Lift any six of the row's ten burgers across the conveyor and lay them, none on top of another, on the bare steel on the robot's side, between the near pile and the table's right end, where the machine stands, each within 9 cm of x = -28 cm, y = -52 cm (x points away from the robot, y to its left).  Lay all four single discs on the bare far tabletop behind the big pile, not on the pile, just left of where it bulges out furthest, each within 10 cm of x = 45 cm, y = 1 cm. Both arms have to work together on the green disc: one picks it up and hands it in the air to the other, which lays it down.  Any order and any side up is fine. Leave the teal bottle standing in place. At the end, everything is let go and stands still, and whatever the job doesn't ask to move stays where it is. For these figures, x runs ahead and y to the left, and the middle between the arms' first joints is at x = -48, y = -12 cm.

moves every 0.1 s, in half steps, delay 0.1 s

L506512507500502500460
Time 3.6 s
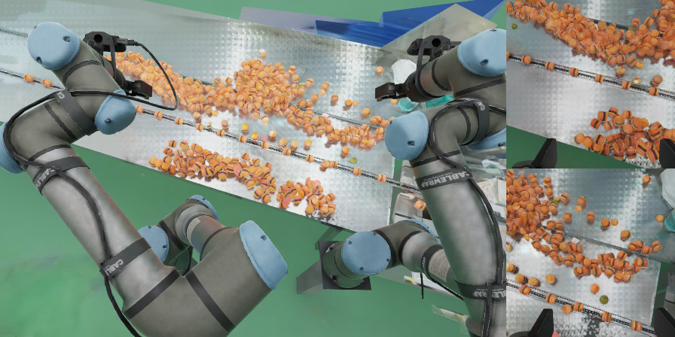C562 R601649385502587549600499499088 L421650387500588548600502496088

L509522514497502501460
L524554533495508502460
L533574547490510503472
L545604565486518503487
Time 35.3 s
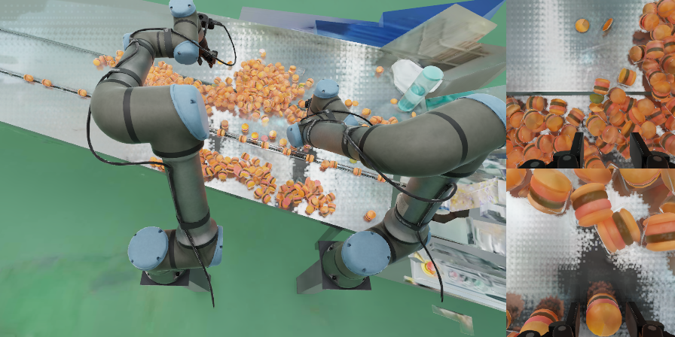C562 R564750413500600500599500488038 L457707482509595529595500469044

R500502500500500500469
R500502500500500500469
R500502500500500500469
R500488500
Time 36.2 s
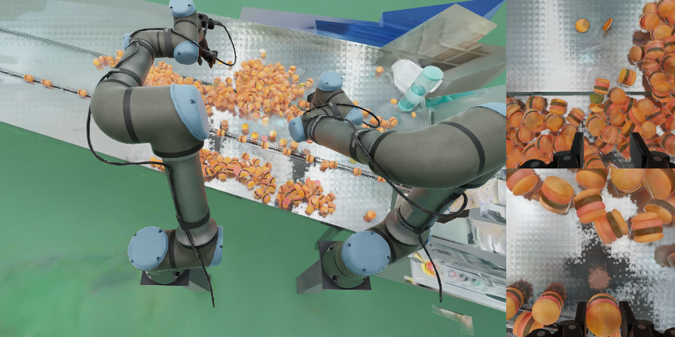C562 R564739411500600499599500488032 L457707482509595529595500469044

R563464377500510500490
R566484371502510501490
R567500367500512500490
R566498369500510500490
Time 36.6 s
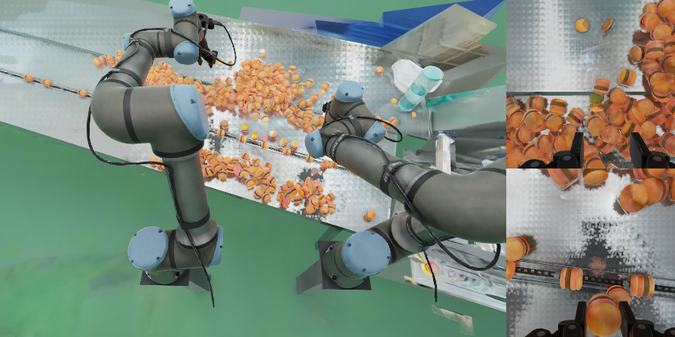C562 R575732391500600500598500482032 L457707482509595529595500469044

R567500367500512500490
R569500368500512500490
R569500368500512500490
R569498368500510500490
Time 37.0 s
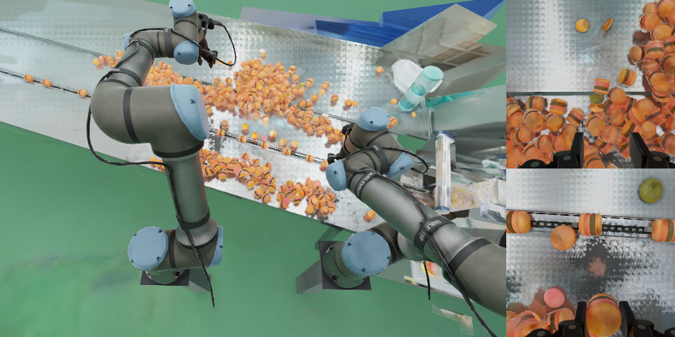C562 R587732366500600500597500475032 L457707482509595529595500469044

R566514371500510500490
R562528376500510500490
R541558417500506500490
R522574455
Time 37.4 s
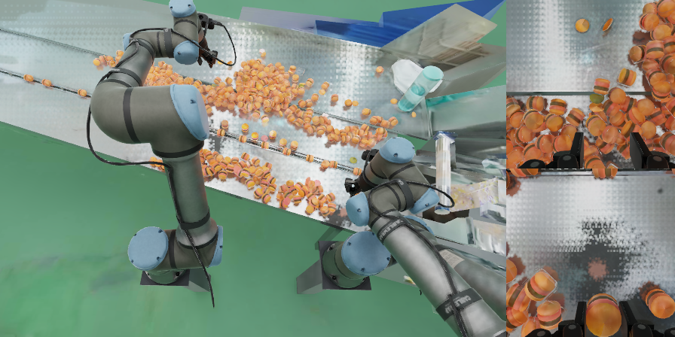C562 R599735344500600500595500469032 L457707482509595529595500469044

R507572488
R505556493
R501536498
R500528500
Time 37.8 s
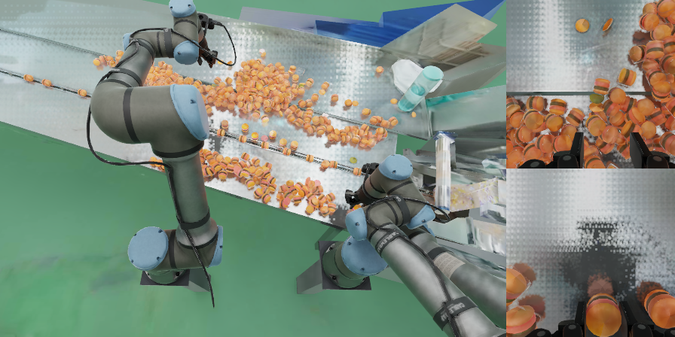C562 R601747340500600500595500469032 L457707482509595529595500469044

R500514500500502500514
R500508500500502500513
R500502500500500500513
R500500500500500500509
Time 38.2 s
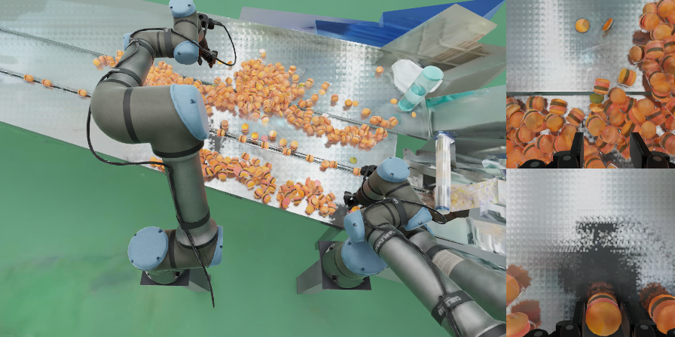C562 R601750340500600500595500468040 L457707482509595529595500469044

hold
hold
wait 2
R500488500
R500474500
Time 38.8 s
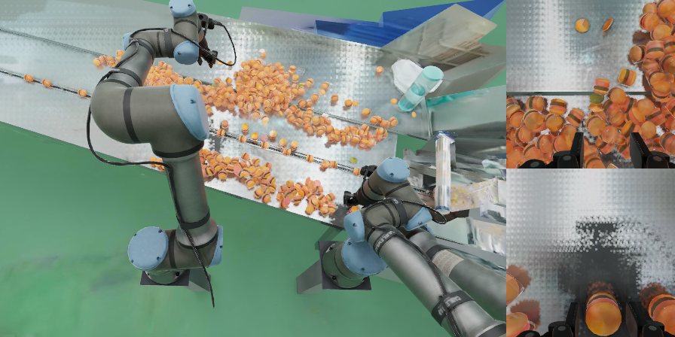C562 R601750340500600500595500468045 L457707482509595529595500469044

R499440504
R495416507500498500500
R467412541500488500500
R438430570500478500500
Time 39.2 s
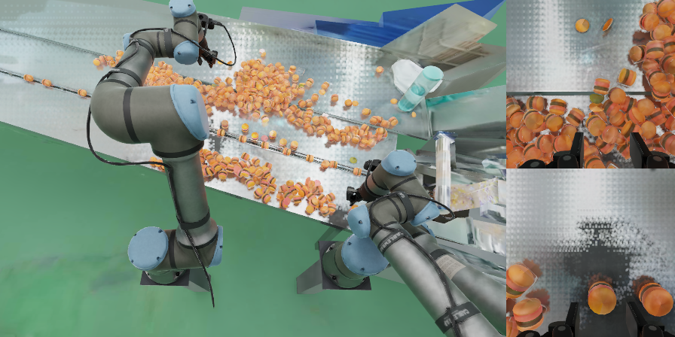C562 R600739341500600500595500469045 L457707482509595529595500469044

R414464599500468500500
R407484605500466500500
R406500609500462500500
R406500609500460500500
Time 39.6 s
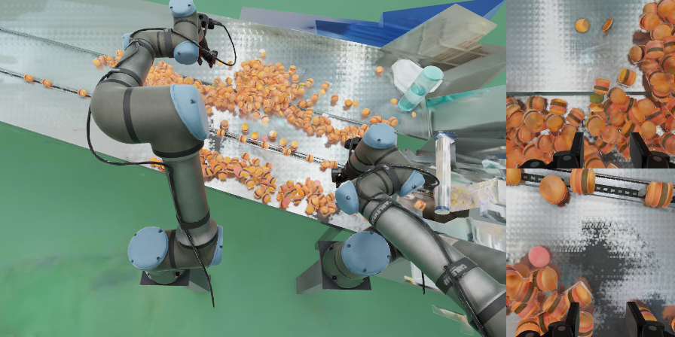C562 R585732358500600500599500487045 L457707482509595529595500469044

R406500609500456500500
R405500611500456500500
R403500610500454500500
R405502611500456500500
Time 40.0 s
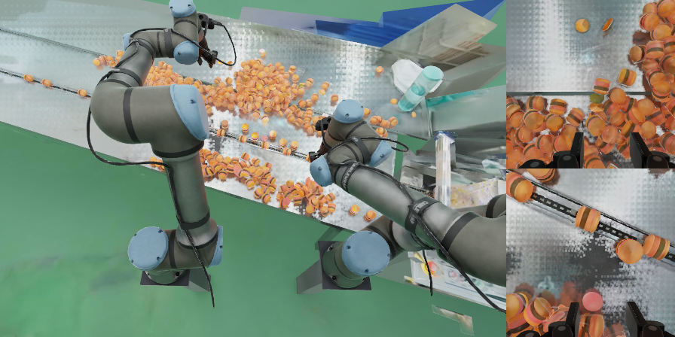C562 R568732378500600500599500514045 L457707482509595529595500469044

R404500608500458500500
R406500609500460500500
R406502609500464500500
R406506609500468500500
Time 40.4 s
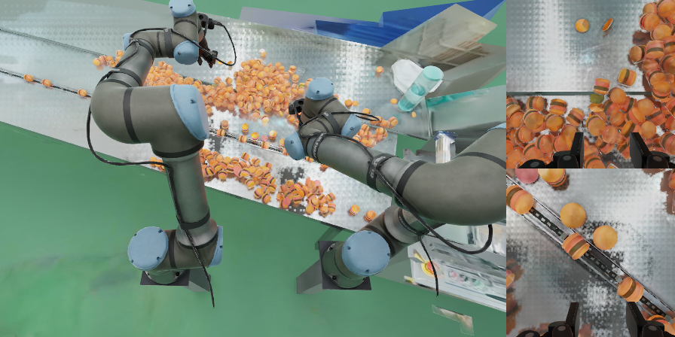C562 R551732398500600500592500540045 L457707482509595529595500469044

R423526586500476500500
R442542565500482500500
R472548532500492500500
R488540515
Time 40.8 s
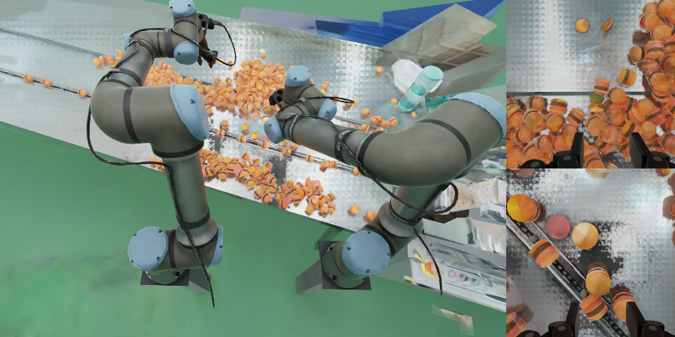C562 R538737413500600500585500552045 L457707482509595529595500469044

R498522499
R499512497
hold
hold
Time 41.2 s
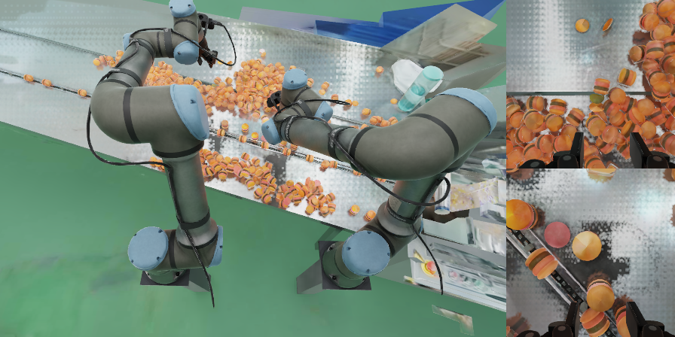C562 R537740413500600500585500553045 L457707482509595529595500469044

hold
R500514500
R499528502
R499542502
R500546500
R501538498
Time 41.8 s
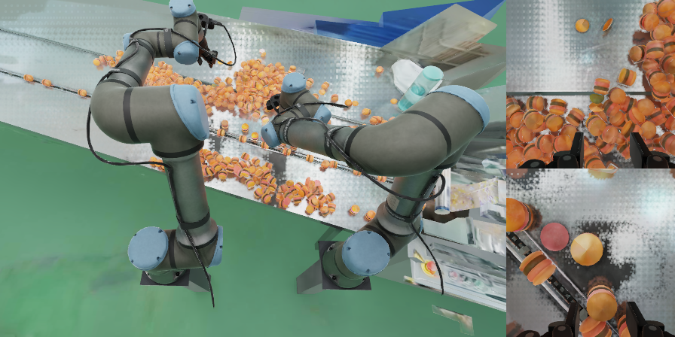C562 R537745414500600500585500553045 L457707482509595529595500469044

R501530498
R500516500500500500460
R500508500500500500460
R500502500500500500460
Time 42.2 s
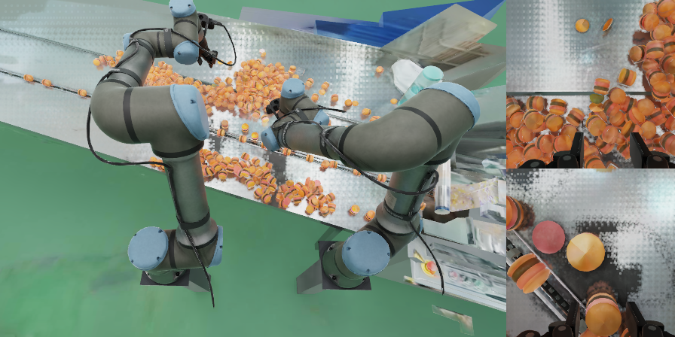C562 R537750414500600500585500553038 L457707482509595529595500469044

R500500500500500500469
R500500500500500500469
R500500500500500500469
R500488500
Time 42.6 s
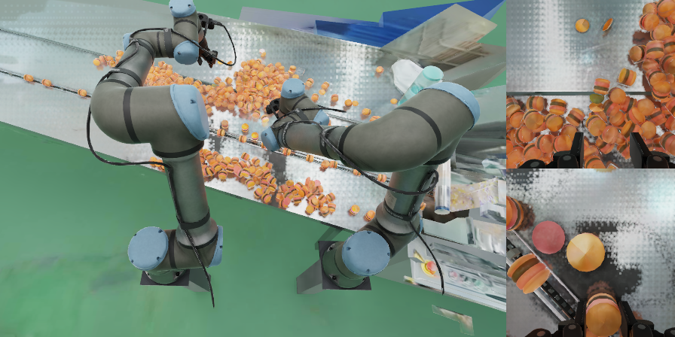C562 R537750414500600500585500553032 L457707482509595529595500469044

R500474500
R501438498
R503410497
R538408468500510500490
R571426440500520500490
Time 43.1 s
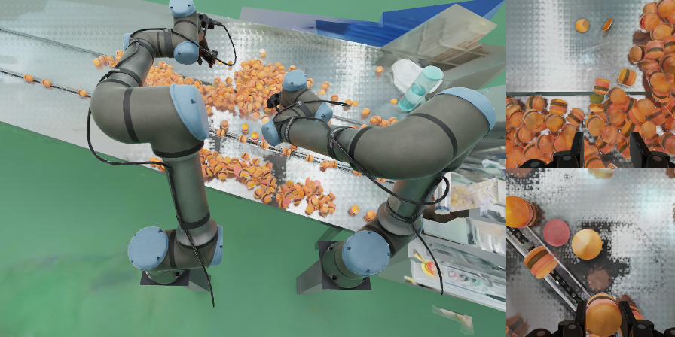C562 R538739412500600500585500553032 L457707482509595529595500469044

R603462412500528500490
R609482408500530500490
R613498405500534500490
R612496406502536501490
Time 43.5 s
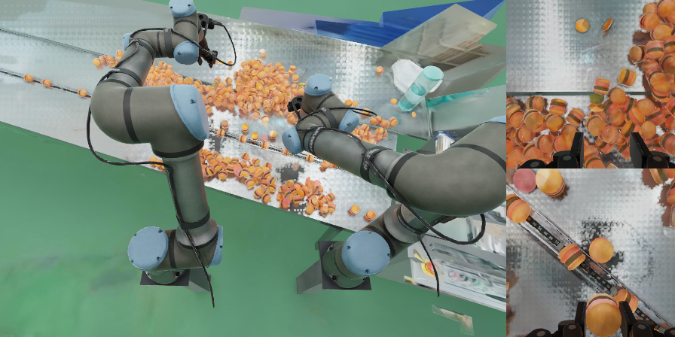C562 R556732398501600499593500538032 L457707482509595529595500469044

R611498404502538501490
R613498405500540500490
R613500405500542500490
R613498405499542502490
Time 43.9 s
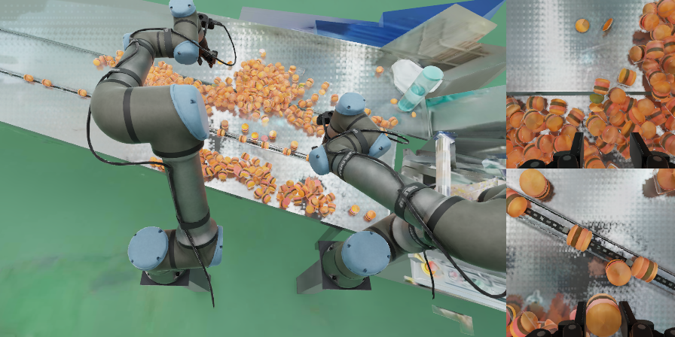C562 R576732380501600500599499514032 L457707482509595529595500469044

R611500404499540502490
R611498404500538500490
R611500404500534500490
R613500403500534500490
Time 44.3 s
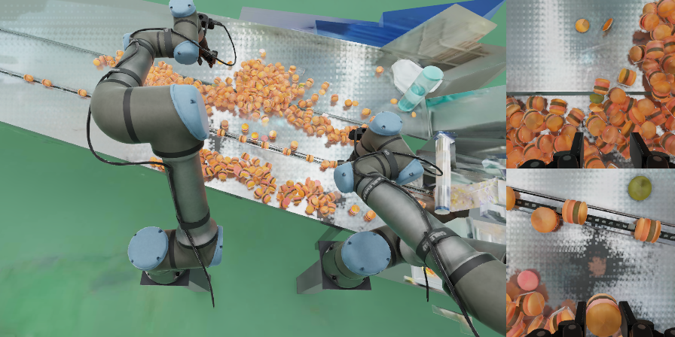C562 R596732363500600500599500489032 L457707482509595529595500469044

R607518409500530500490
R602534411500526500490
R566560442500516500490
R536572469500510500490
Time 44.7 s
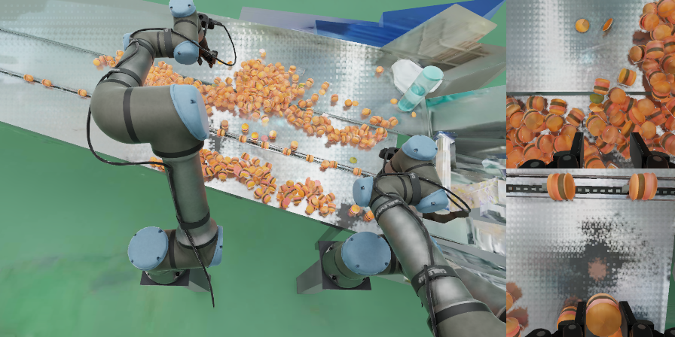C562 R615736346500600500596500471032 L457707482509595529595500469044

R507570494
R504556495
R501536498
R501526498
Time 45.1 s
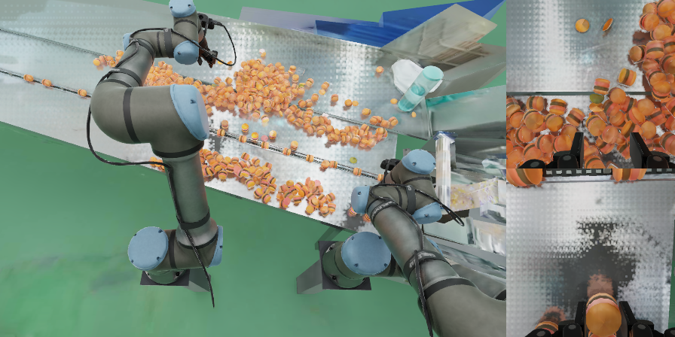C562 R618747344500600500595500468032 L457707482509595529595500469044

R500512500500500500514
R500506500500500500513
R500502500500500500513
R500500500500500500509
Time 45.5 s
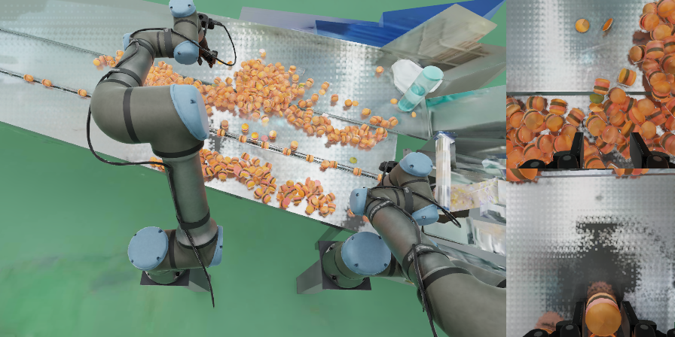C562 R618750344500600500595500468040 L457707482509595529595500469044

hold
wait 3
R500486500
R502470501
R494430509
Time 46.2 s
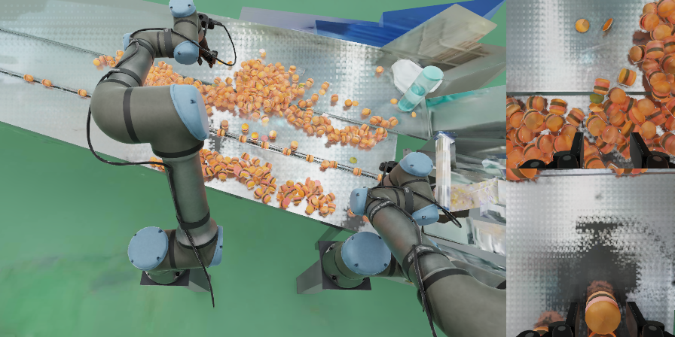C562 R618749344500600499595500468045 L457707482509595529595500469044

R489402513
R451410549
R419440580
R389476607
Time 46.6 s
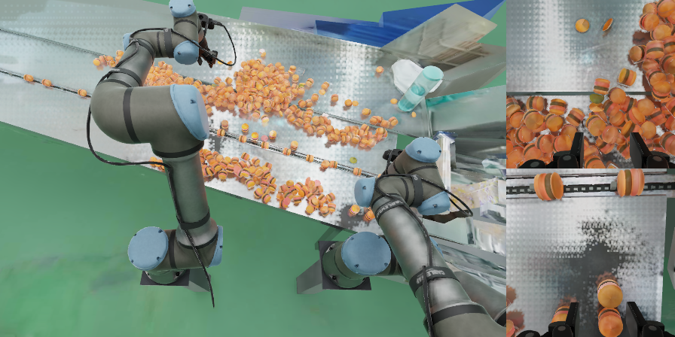C562 R611733351500600499595500468045 L457707482509595529595500469044

R386488610
R384500609
R386500610
R386500610
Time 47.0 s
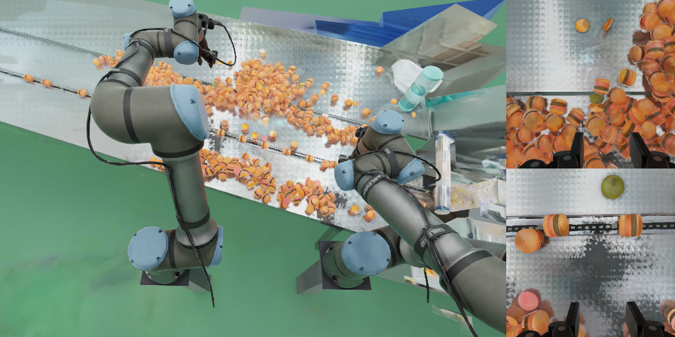C562 R592732369500600500595500468045 L457707482509595529595500469044

R386500610
R386500610
R386500610
R386502610
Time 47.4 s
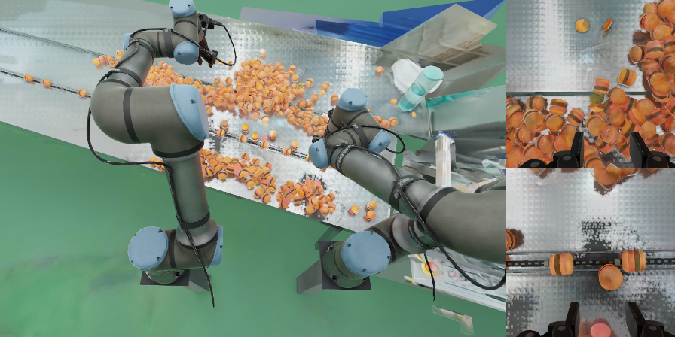C562 R572732389500600500595500468045 L457707482509595529595500469044

R384504609
R401522592
R421538576
R458546541
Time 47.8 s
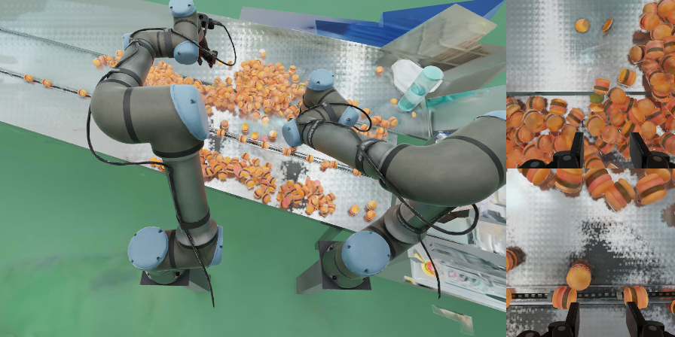C562 R553734407500600500595500468045 L457707482509595529595500469044

R482542519
R498526499
R500514500
hold
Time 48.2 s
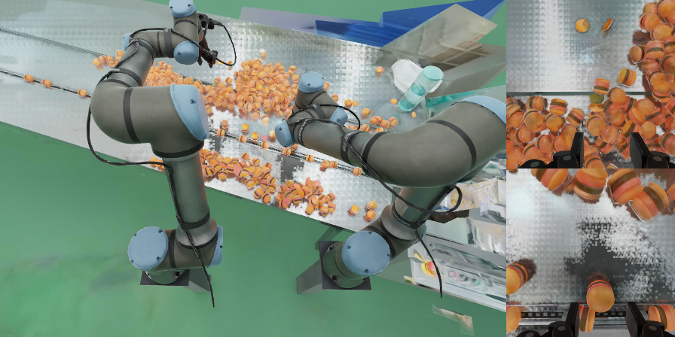C562 R549740411500600500595500468045 L457707482509595529595500469044

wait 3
R500512500500502500500
R499526502
R500540500
R500546500
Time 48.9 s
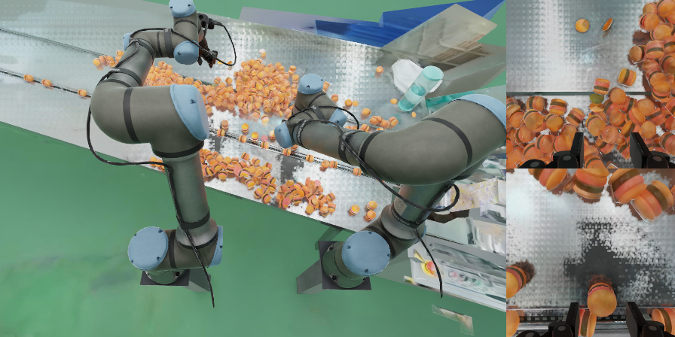C562 R549743411500600500595500468045 L457707482509595529595500469044

R501540498
R501530498
R501516498500500500460
R501508498500500500460
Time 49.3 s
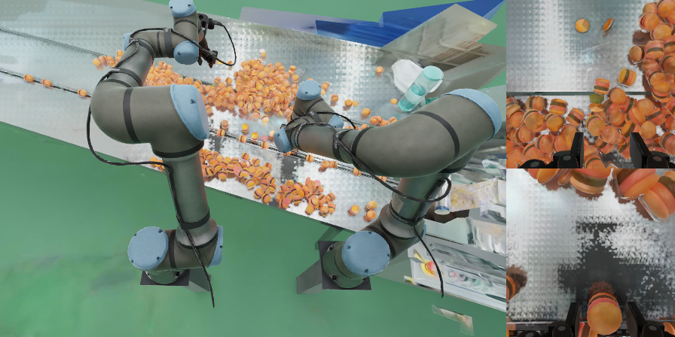C562 R549750411500600500595500468045 L457707482509595529595500469044

R501502498500500500460
R501502498500500500469
R501502498500500500469
R501502498500500500469
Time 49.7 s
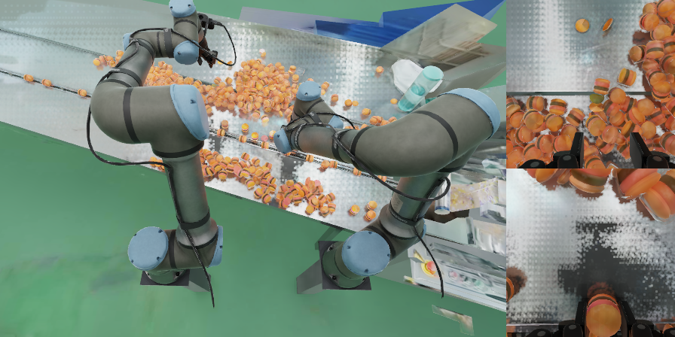C562 R549750411500600500595500468031 L457707482509595529595500469044

R501488498
R501474498
R504436495
R505408493
R536408458
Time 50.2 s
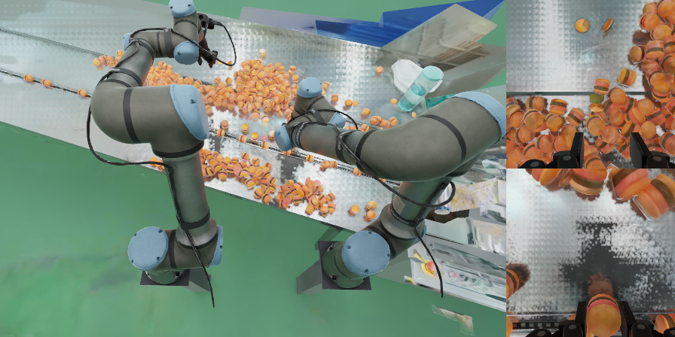C562 R549743411500600500595500468031 L457707482509595529595500469044

R566430425
R595464395
R598484392
R602500388
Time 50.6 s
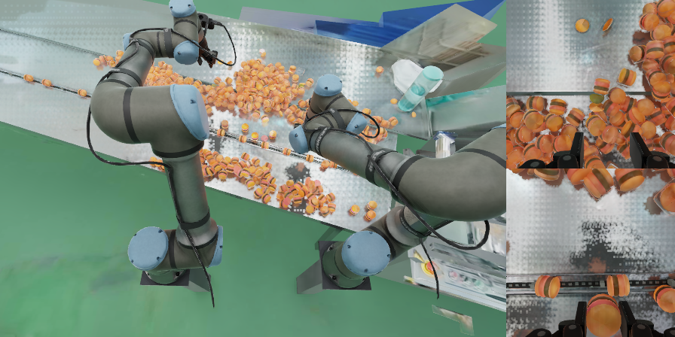C562 R561732397500600500595500468031 L457707482509595529595500469044

R600500387
R600500387
R600500387
R600500387
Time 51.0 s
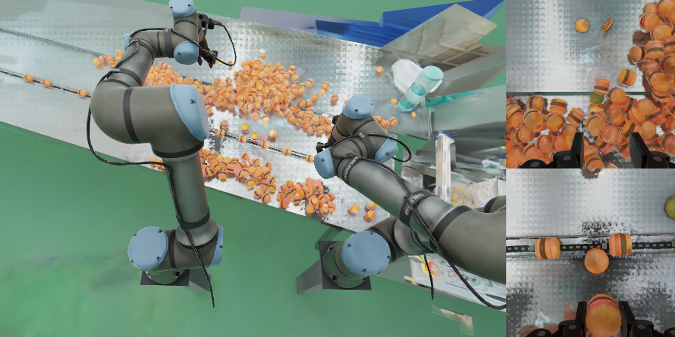C562 R579732377500600500595500468031 L457707482509595529595500469044

R600500387
R597514390500498500490
R596528394
R565556427
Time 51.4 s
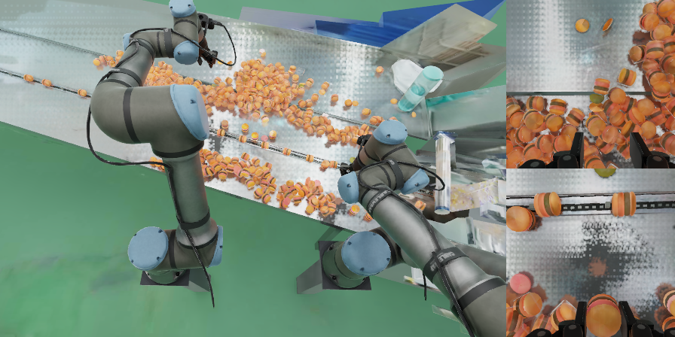C562 R597733357500600500595500468031 L457707482509595529595500469044

R535574460
R509574488
R505560493
R503540499
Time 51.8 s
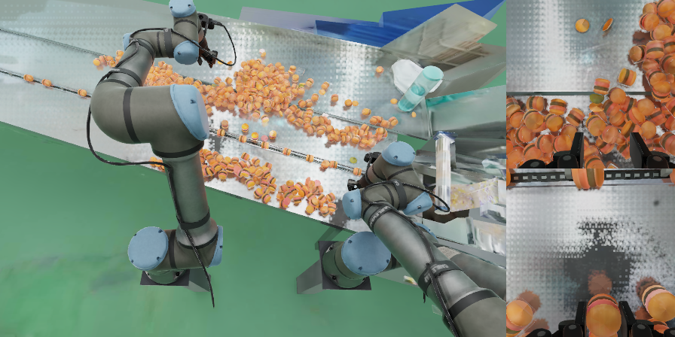C562 R604745349500600500595500469031 L457707482509595529595500469044

R503530499
R501514498500500500514
R501508498500500500513
R501502498500500500513
